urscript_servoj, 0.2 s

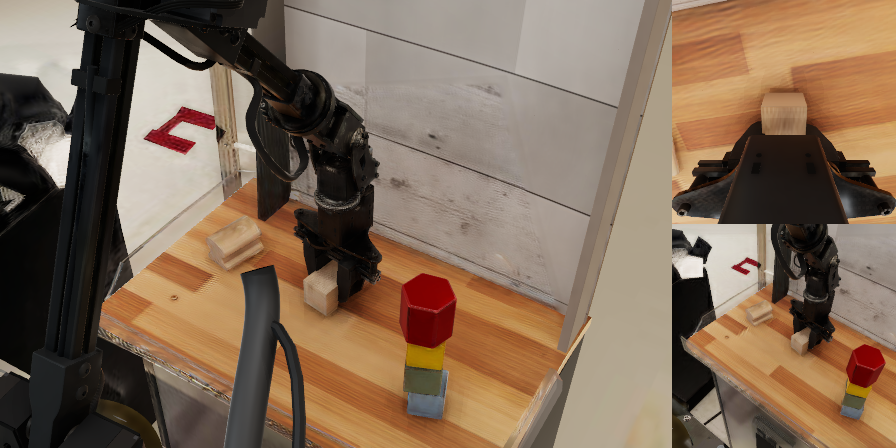R joints 4 26 21 3 42 11, 322 14 25, -1 0 -100, -18 -98 0, 29. Camera -167 -293 585, 64 40 -65, 53 -85 0
servoj([0.0678, 0.4609, 0.3751, 0.0588, 0.7398, 0.1869])
rq_move(124)

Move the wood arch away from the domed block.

servoj([0.0608, 0.4713, 0.3750, 0.0713, 0.7275, 0.1792])
rq_move(167)
